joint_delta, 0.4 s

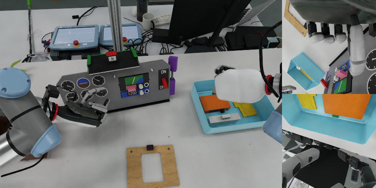R joints 59 -72 116 -224 -117 167, 617 -413 196, 63 -27 -73, -1 94 -35, 35, tips -6 79 237, -4 136 227, -24 81 150, -42 83 144, -64 89 139. L joints -45 -132 -93 36 131 266, 620 77 145, 74 -65 -14, -39 -26 -88, 39, tips 5 82 233, 1 144 224, 19 91 151, 38 92 152, 53 88 141. Camera 216 -44 794, 53 -4 -85, -6 -100 1

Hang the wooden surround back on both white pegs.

R515481509489496492510t500500500i500500500 L500500500500500500506t500501500m500500500
